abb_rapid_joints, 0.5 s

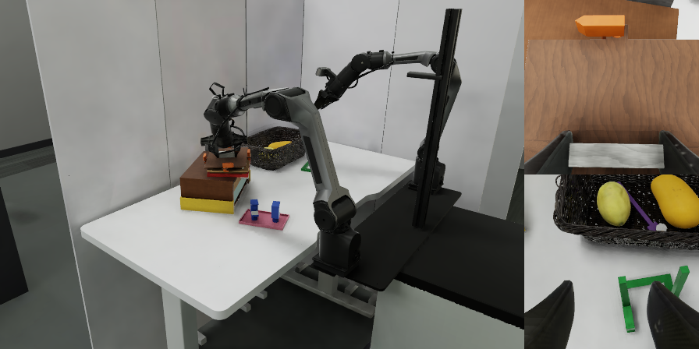R joints 17 81 -69 -2 42 12, 379 -208 262, 62 17 -77, 14 -99 -10, 45. L joints -2 113 -91 -35 52 69, 477 173 165, 34 -51 -79, -78 -62 6, 50. Camera -441 1112 636, 59 -71 -38, -77 -64 1
T_ROB_R: MoveAbsJ [16.7,81.4,-69.0,-1.8,42.0,11.8], vmax, fine, tool0;
T_ROB_R: g_MoveTo 45.3;
T_ROB_L: MoveAbsJ [-2.1,113.1,-91.4,-35.2,52.2,68.9], vmax, fine, tool0;
T_ROB_L: g_MoveTo 49.8;

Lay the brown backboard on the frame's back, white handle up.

T_ROB_R: MoveAbsJ [22.3,90.2,-66.1,1.0,20.5,26.0], vmax, fine, tool0;
T_ROB_R: g_MoveTo 45.6;
T_ROB_L: MoveAbsJ [-2.1,113.4,-90.6,-35.8,51.3,69.8], vmax, fine, tool0;
T_ROB_L: g_MoveTo 38.9;
